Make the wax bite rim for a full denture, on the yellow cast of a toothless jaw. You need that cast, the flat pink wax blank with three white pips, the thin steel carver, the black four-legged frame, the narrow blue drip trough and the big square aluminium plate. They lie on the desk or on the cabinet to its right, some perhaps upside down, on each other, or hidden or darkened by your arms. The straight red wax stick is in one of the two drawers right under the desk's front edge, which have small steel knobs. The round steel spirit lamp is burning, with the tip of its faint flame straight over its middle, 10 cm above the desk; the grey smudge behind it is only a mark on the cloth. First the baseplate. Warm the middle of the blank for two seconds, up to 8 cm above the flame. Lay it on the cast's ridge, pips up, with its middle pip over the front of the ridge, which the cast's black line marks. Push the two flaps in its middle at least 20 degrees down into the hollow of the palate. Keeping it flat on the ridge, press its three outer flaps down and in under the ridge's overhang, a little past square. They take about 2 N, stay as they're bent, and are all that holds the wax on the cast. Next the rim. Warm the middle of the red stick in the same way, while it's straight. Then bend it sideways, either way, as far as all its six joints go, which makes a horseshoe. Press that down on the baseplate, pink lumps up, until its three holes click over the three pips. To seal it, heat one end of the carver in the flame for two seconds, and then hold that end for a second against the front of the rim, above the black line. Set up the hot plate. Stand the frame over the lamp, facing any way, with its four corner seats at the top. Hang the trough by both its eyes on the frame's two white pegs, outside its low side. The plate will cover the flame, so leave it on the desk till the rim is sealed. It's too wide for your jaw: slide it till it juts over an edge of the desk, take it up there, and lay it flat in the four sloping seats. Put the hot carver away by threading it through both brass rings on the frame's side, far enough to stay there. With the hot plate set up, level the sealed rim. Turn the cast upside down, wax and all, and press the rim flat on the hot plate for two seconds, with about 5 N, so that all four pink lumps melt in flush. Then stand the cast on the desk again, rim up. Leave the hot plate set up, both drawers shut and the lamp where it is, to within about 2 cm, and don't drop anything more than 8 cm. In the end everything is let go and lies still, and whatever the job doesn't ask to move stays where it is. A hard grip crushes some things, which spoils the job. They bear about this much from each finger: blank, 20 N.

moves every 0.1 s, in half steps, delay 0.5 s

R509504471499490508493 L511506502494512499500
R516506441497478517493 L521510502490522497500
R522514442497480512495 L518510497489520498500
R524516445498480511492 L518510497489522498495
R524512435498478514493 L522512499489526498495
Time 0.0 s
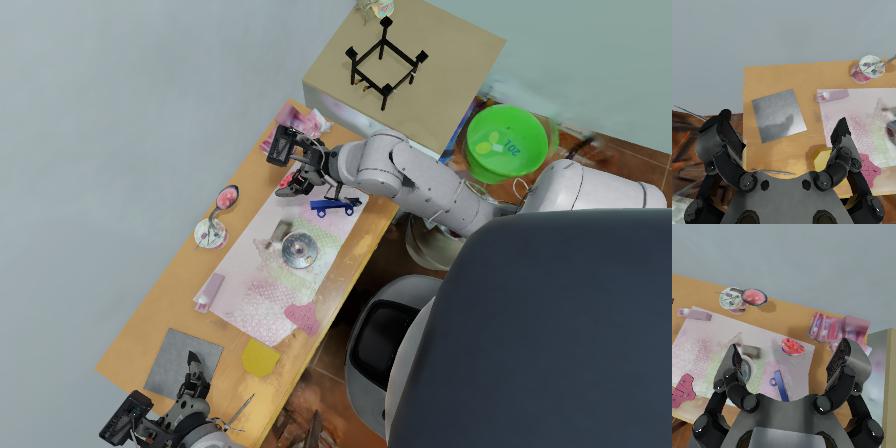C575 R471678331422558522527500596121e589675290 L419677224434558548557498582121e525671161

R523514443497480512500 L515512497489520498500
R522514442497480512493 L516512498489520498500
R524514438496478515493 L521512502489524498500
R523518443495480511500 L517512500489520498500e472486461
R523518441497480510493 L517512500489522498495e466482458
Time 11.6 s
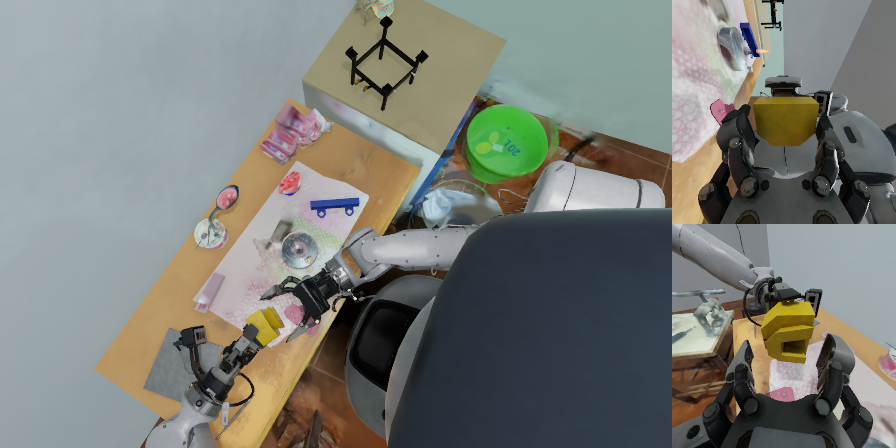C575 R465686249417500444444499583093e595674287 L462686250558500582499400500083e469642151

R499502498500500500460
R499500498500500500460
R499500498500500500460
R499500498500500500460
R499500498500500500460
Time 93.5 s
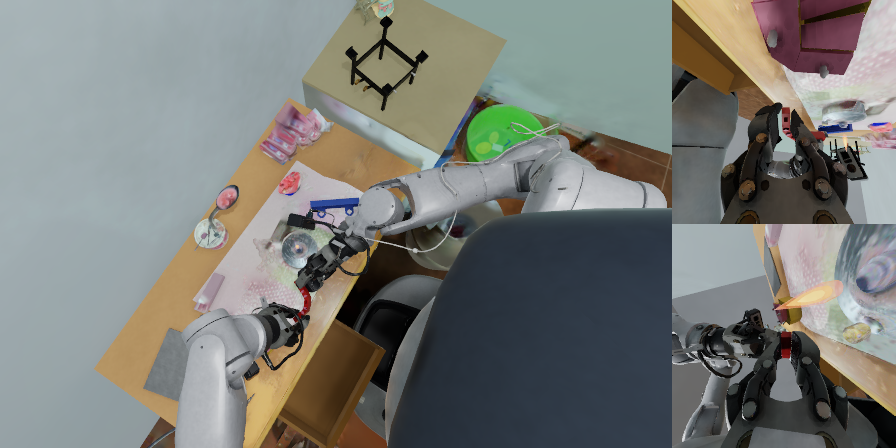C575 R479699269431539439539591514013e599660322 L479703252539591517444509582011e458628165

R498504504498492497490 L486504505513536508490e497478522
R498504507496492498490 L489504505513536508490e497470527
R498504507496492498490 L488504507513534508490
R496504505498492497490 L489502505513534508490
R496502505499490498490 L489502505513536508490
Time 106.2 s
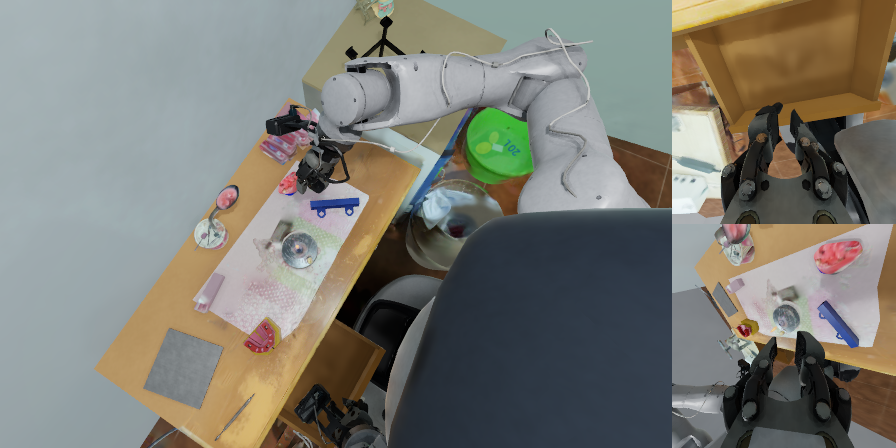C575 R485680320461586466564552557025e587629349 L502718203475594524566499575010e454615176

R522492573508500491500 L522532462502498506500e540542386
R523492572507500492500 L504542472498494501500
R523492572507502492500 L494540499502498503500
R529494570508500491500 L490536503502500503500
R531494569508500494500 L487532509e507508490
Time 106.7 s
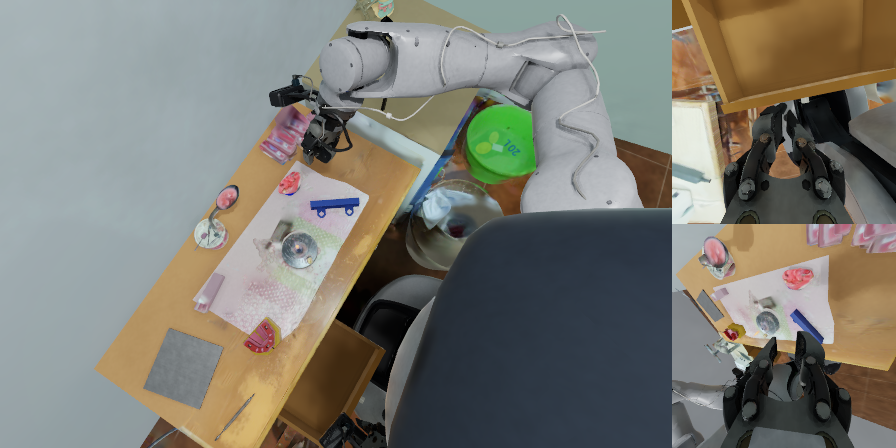C575 R489678338468591473567541562025e587624351 L512722192467588534569498573000e460632169

R530496567508502494500 L484530512502500503500e508506487
R535498568507502492500 L475518511505498506500
R536498566507500492500 L473506515508500507500
R537498567507500492500 L473500517509500508500
R539498563505500494500e510478503 L462500526509500513500e505498479
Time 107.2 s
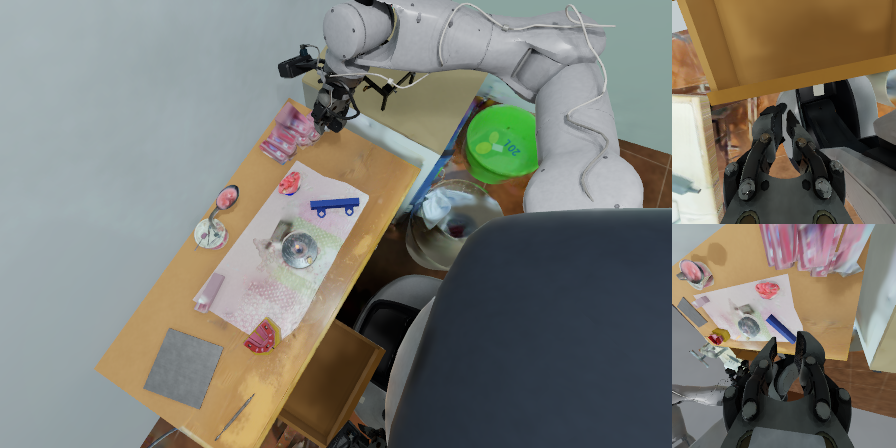C575 R496677356475595479568533566025e588621352 L511731189465588533567499574000e465638158

R542498564506502495500e511476502 L455500530513500515500e507498472
R544496567508502494500 L450498530515498517500
R528496541505502496500 L467498516508500511500
R529500536504502495500 L467498519511500512500
R540502548504498495500 L457498526513500515500e511502477
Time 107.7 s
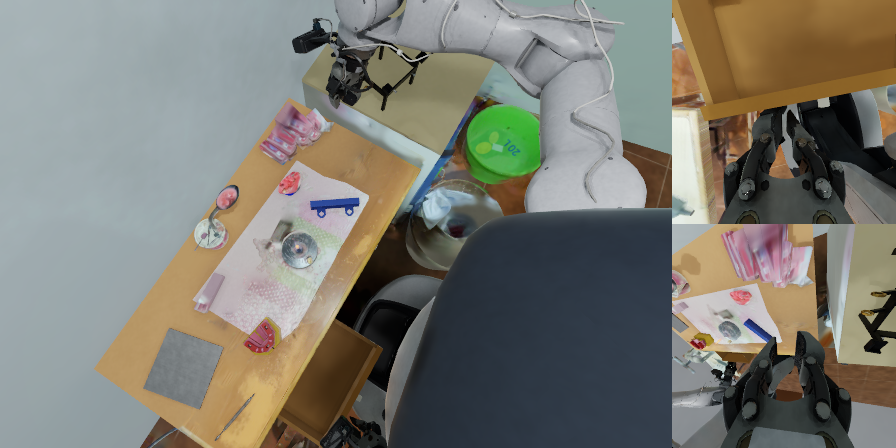C575 R505678371482597484569524568025e589618352 L505734192459583538567499574000e465639157

R548502559506500495500 L448498531515500517500e513502471
R531500539505502496500 L463498517508498511500
R532500536502502496500 L464500519509498513500
R540502548504500495500 L459498525513498515500
R548504559506502495500 L450498530516500518500e514508482
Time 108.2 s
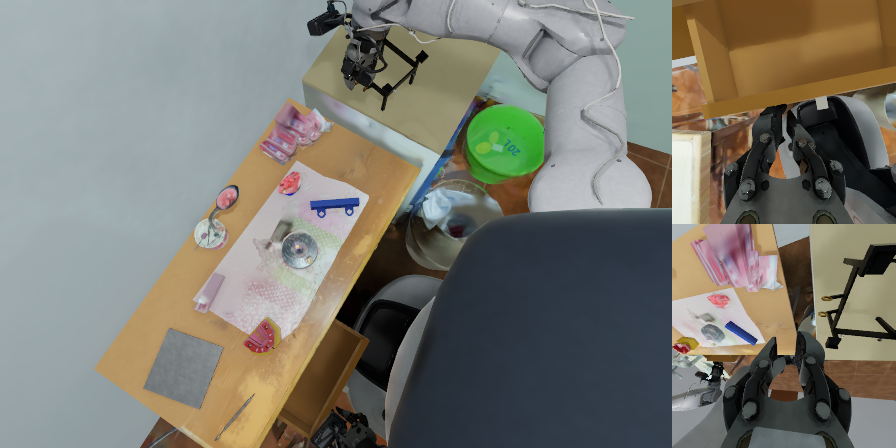C575 R514678384487598489570518570025e591615352 L496734198451574546567499574000e467639153

R533500538 L465498520509500513500e514504475
R533500538504502495500 L465498516508498511500
R541502549505500494500 L458498524512500513500
R546504556504500495500 L448498531516500518500
R529502536 L465498520509500513500e517510480
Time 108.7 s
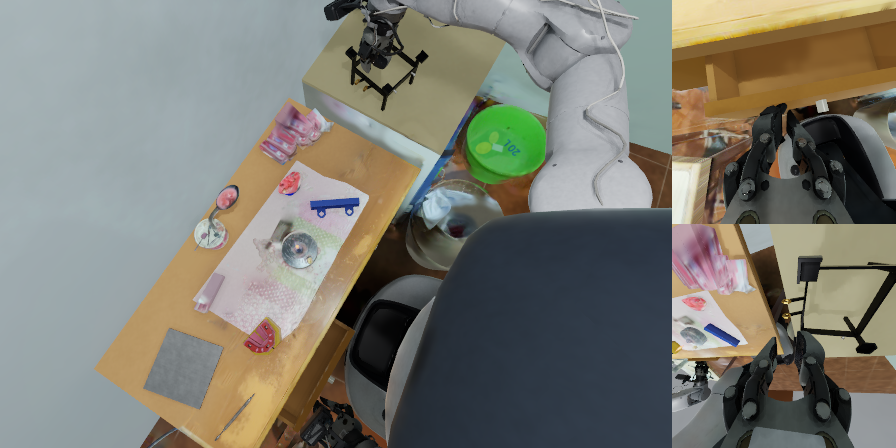C575 R524680396491599493570512570025e592614352 L486733205442562554567498574000e469640150

R529502536503502498500e495488504 L476498515506500508500e519506471
R534502542505500496500e492488503 L476498508504496505500
R540498548506502495500 L474498512504498505500
R530498540 L478498511504500505500
R514500519 L484498509e511502487
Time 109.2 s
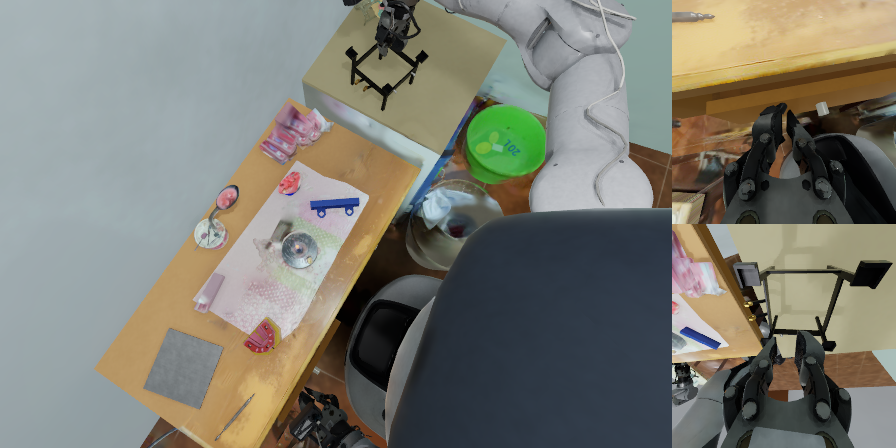C575 R533680407495600496571506570025e591614352 L478733210437550559568499573000e471642149

R509506513502500499500 L488498507e511502482
R508512514 L488498501
R511514515 L488498504
R511512512500500497500 L488498504
R509510508 L488498504
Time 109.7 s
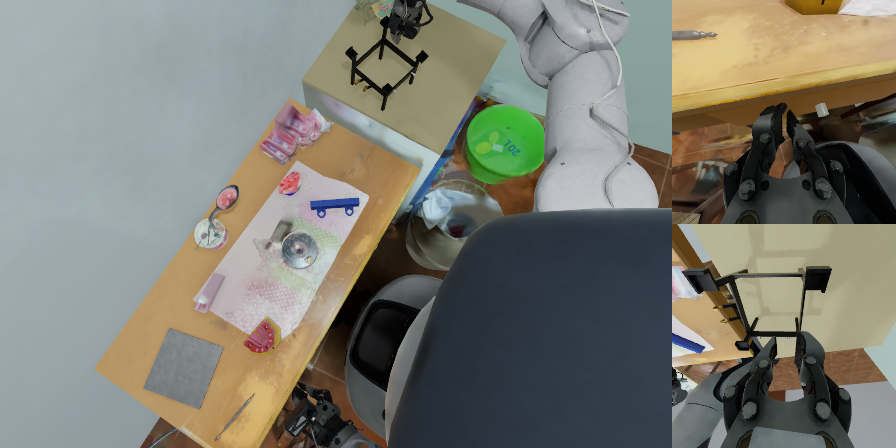C575 R541681416498600499571502570025e589613353 L474733212435547560568499574000e473643146

R506510508 L490498503
R506510508 L490498503e507502490
R509508508502500499500e498492501 L489498505e509502488
R506508505e498490501 L491498502
R504500505 L493498500
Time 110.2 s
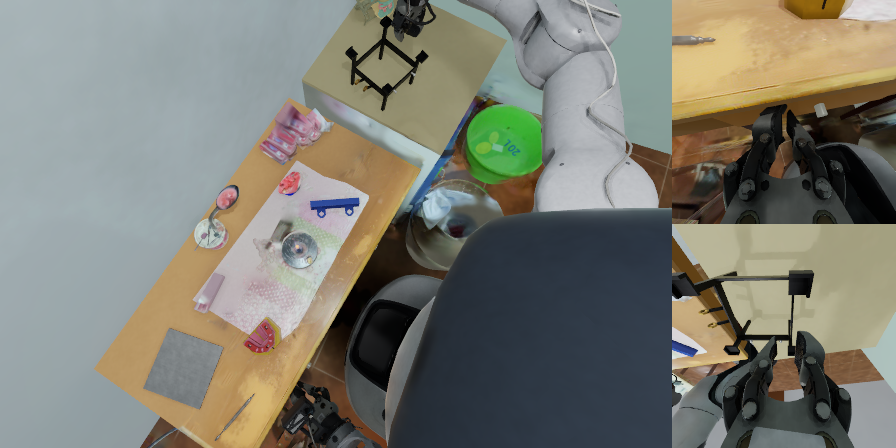C575 R543684419499600500570500571025e588614353 L473733212435547560567499574000e474643144

R502496503 L493498500
R500496503 L493498500
L496498501
L496498501
hold
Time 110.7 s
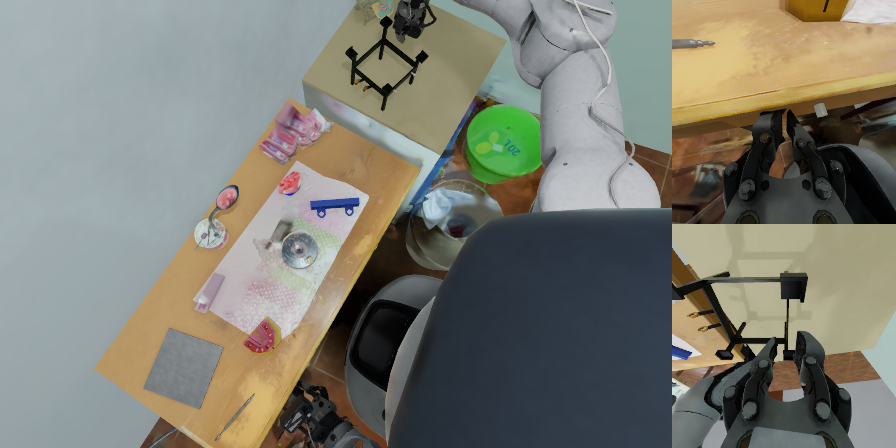C575 R545686420500600501570499571025e587613353 L472733213435547560567499574000e475643143

hold
R499526498 L515486484
R497546500 L530476473
R503542498 L532478479
R502534499 L531486482e519496471
R500532500 L533490478e522496469
R500530497 L531492477
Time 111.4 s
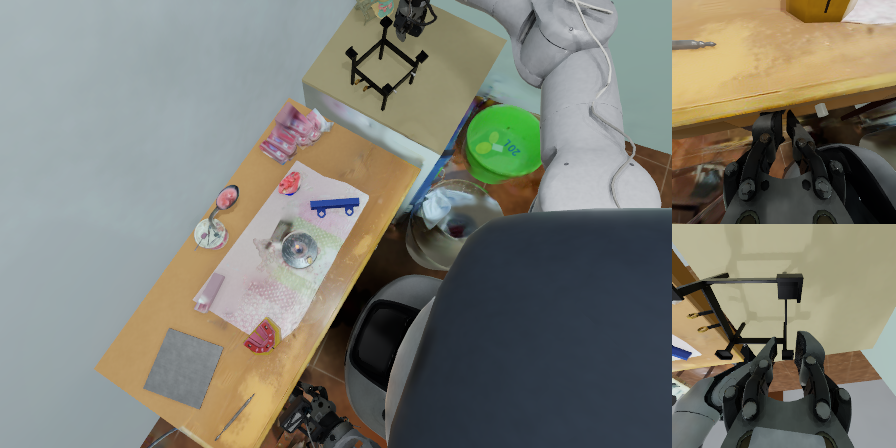C575 R544687421499600502570500571025e586614353 L472733212434547559567500574000e475642141

R500524497 L527492483
R502520499 L522494486
R502514499 L520498490
R502514499 L516502495e515502487
R502516499 L513502498e515502487
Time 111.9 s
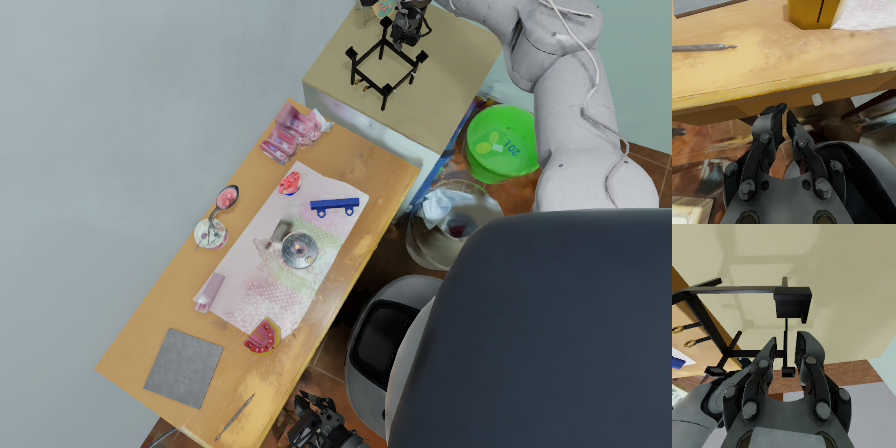C575 R544696421499600501570500571025e584616353 L477727207434545560567500574000e478640135

R502518499 L509502496
R502518499 L510502497
R502514499 L510504497
R502508499500500500475 L507502500
R502504499500500500475 L506502501
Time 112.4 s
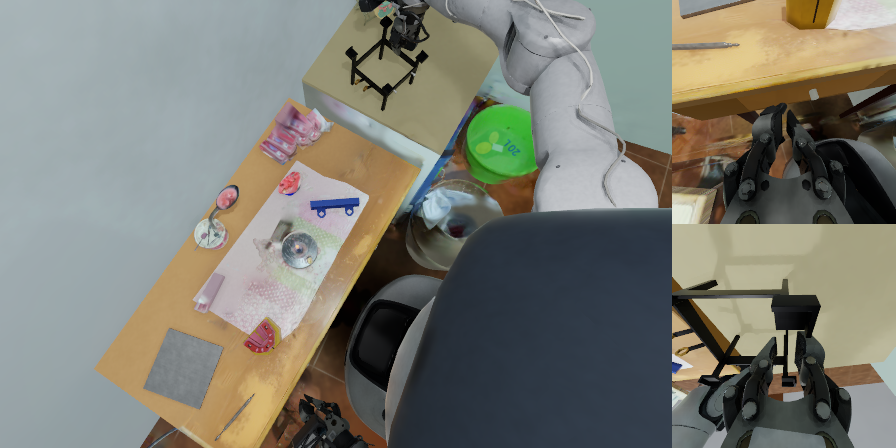C575 R544699421499600501570500571025e582617353 L479726205434545560567500574000e480640133

R502502499500500500486 L504500499
L503500500
hold
hold
hold
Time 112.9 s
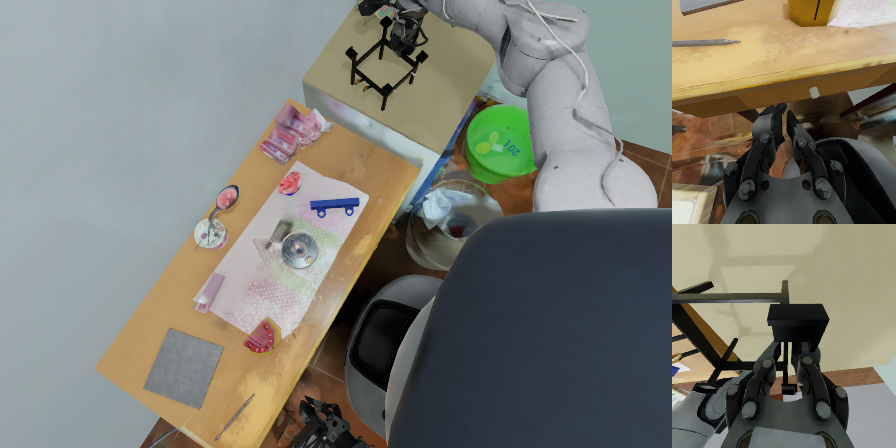C575 R544701421499600501570500571003e581618353 L480726205434546560567500574000e480640132

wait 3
R498478497499498498497
R492456493499496498497
R462440476501482502497
R438436459502468503497
R434446454502466503497
R442454458502470503497
R451460464501474502497
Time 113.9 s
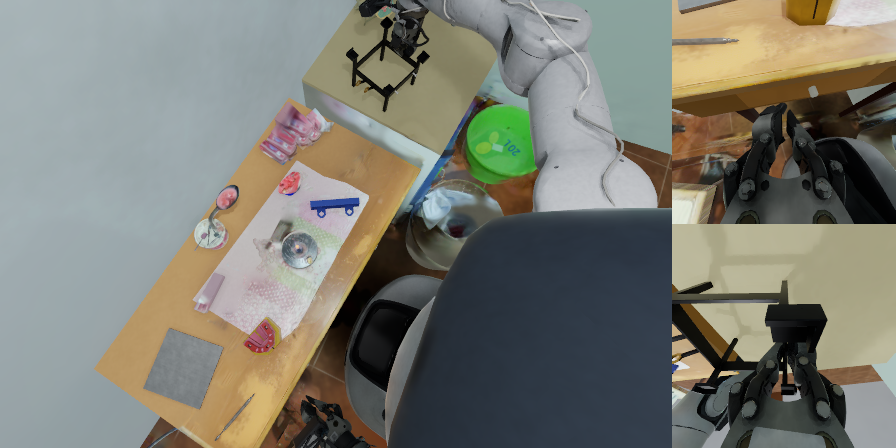C575 R544699420501600500569499572003e583617353 L480726205434546560567499574000e480640132

R449464461501474502497
R445470456501470502497
R452476461500474503497
R452482458501474504497
R449486451502470503497
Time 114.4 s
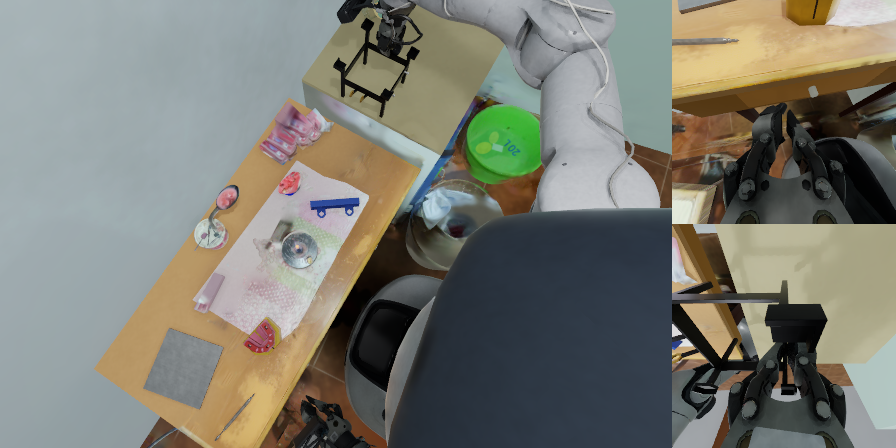C575 R531687409501600501548499588003e586614353 L480726205434546560567499574000e480640132

R456488458501474502497
R458492459501474502497
R453494453501470502497
R457494455501474502497e484490502
R457494455501474502497e482488503
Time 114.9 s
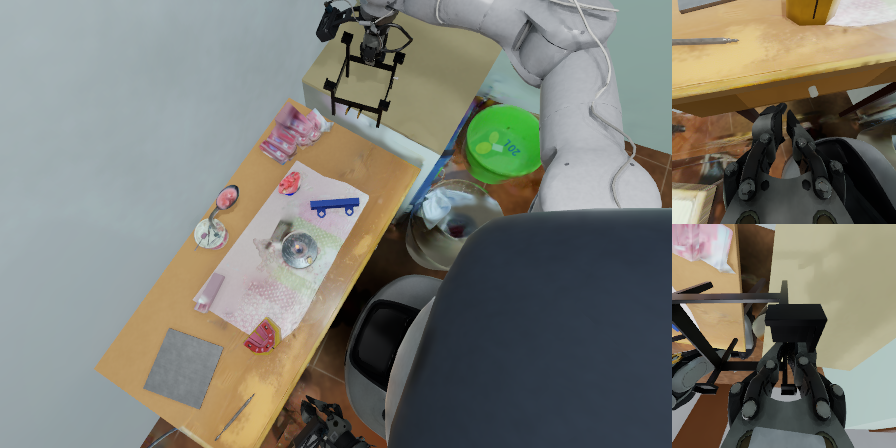C575 R520683397499600501526499597003e585613353 L480726205434546560567499574000e480640132

R453490453501470502497
R456490458501474502497
R458492456501474502497
R455494449500470500497
R458494454501474502497
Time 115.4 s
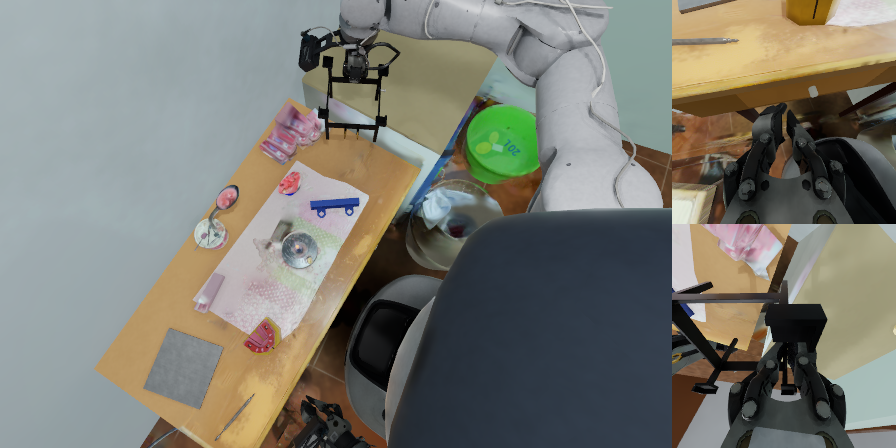C575 R511684386500600501503499600003e582613354 L480726205434546560567499574000e480640132

R458494454501474502497
R458494449501470502497e471484501
R461492454501474502497e474480502
R464488454501474502497
R458490446501470502497
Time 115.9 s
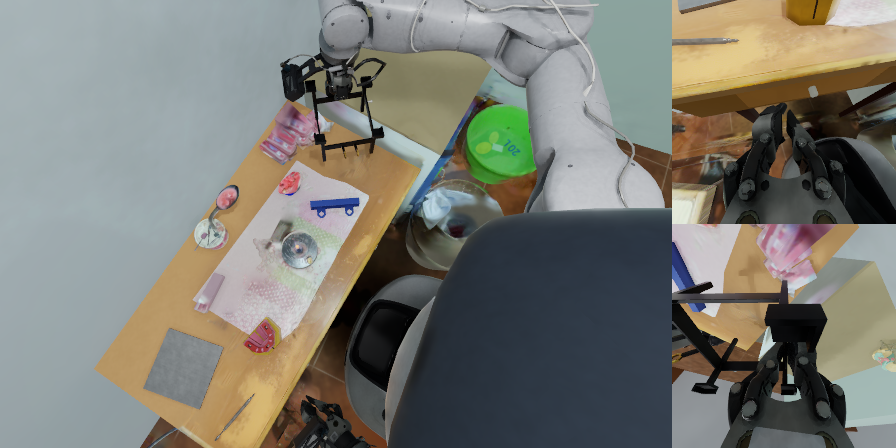C575 R501683374499600500479500598003e577613354 L480726205434546560567499574000e480640132

R463494450501474502497
R464494452501474502497
R463492446501470502497e466482498
R466492450501474502497e469476498
R469490451501474502497
